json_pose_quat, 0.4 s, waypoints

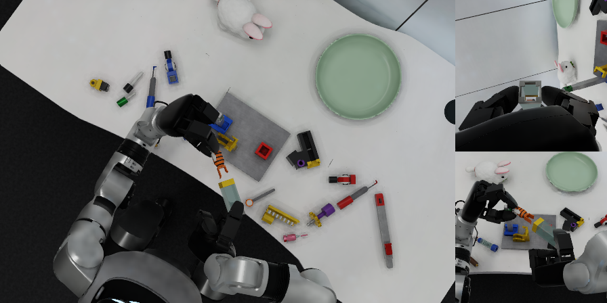R 231 -44 252, 97 15 -16, -19 20 -96, 23, tips -10 59 134, -11 91 131, -47 33 64. L 306 41 251, -14 -98 -13, 24 -16 96, 18, tips 4 69 123, 7 94 129, 44 39 55. Camera 242 -26 1392, 6 4 -100, 50 -87 0
{"right": {"position": [0.231, -0.044, 0.252], "rotation": [0.536, -0.517, 0.561, -0.360], "gripper": 0.023, "thumb": [-0.010, 0.059, 0.134], "index": [-0.011, 0.091, 0.131], "middle": [-0.047, 0.033, 0.064]}, "left": {"position": [0.306, 0.041, 0.251], "rotation": [0.646, 0.751, 0.046, -0.129], "gripper": 0.018, "thumb": [0.004, 0.069, 0.123], "index": [0.007, 0.094, 0.129], "middle": [0.044, 0.039, 0.055]}}

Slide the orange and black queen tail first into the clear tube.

{"right": {"rotation": [0.536, -0.518, 0.561, -0.360], "gripper": 0.000, "index": [-0.011, 0.091, 0.132]}, "left": {"position": [0.304, 0.036, 0.249], "rotation": [0.636, 0.759, 0.040, -0.132], "gripper": 0.000, "index": [0.007, 0.094, 0.130]}}
